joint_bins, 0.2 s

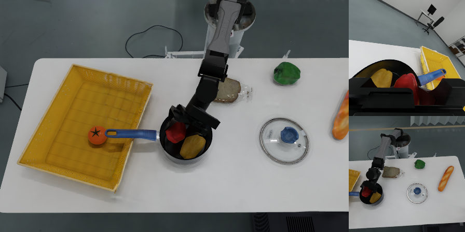R joints -20 156 147 -24 18 -21, 620 -297 81, 65 -57 -51, -36 -82 46, 58. Camera 904 -319 853, -40 3 -91, 6 100 0

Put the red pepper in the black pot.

128 131 128 127 128 128 62
